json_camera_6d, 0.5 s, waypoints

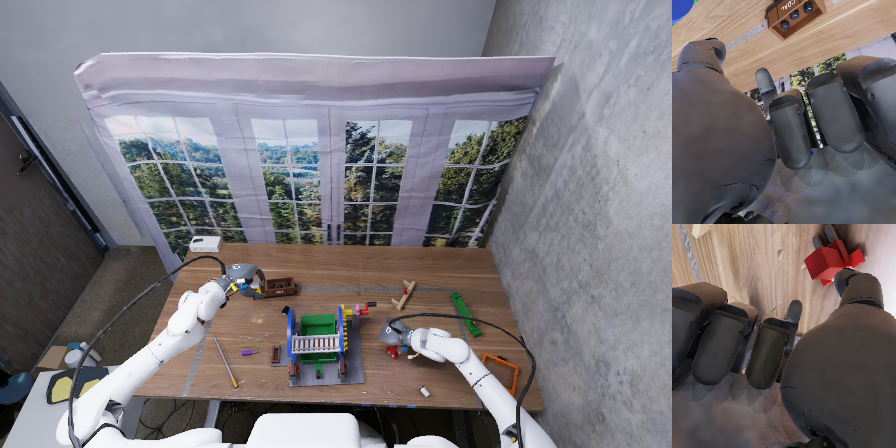R 212 439 1285, 36 42 83, 65 53 -55, 40, tips -75 -137 228, -73 -186 229, -35 -148 128, -15 -150 123, 1 -156 117. L -253 226 1202, 23 65 72, -12 -72 69, 33, tips -59 149 220, -58 192 221, -27 155 120, -5 155 118, 13 161 109. Camera 1312, -1 -70 -71
{"right": {"position": [0.212, 0.439, 1.285], "rotation": [0.671, -0.738, 0.074, 0.646, 0.532, -0.548], "gripper": 0.040, "thumb": [-0.075, -0.137, 0.228], "index": [-0.073, -0.186, 0.229], "middle": [-0.035, -0.148, 0.128], "ring": [-0.015, -0.150, 0.123], "little": [0.001, -0.156, 0.117]}, "left": {"position": [-0.253, 0.226, 1.202], "rotation": [-0.965, 0.249, 0.087, -0.123, -0.717, 0.686], "gripper": 0.033, "thumb": [-0.059, 0.149, 0.220], "index": [-0.058, 0.192, 0.221], "middle": [-0.027, 0.155, 0.120], "ring": [-0.005, 0.155, 0.118], "little": [0.013, 0.161, 0.109]}}

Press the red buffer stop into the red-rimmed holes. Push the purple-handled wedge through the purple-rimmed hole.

{"right": {"position": [0.211, 0.439, 1.284], "rotation": [0.667, -0.741, 0.074, 0.648, 0.528, -0.548], "gripper": 0.042, "thumb": [-0.075, -0.137, 0.228], "index": [-0.073, -0.185, 0.229], "middle": [-0.035, -0.148, 0.128], "ring": [-0.015, -0.150, 0.123], "little": [0.001, -0.156, 0.117]}, "left": {"position": [-0.299, 0.261, 1.221], "rotation": [-0.947, 0.302, 0.110, -0.147, -0.712, 0.686], "gripper": 0.034, "thumb": [-0.059, 0.149, 0.220], "index": [-0.058, 0.192, 0.221], "middle": [-0.027, 0.155, 0.120], "ring": [-0.005, 0.155, 0.118], "little": [0.013, 0.161, 0.109]}}
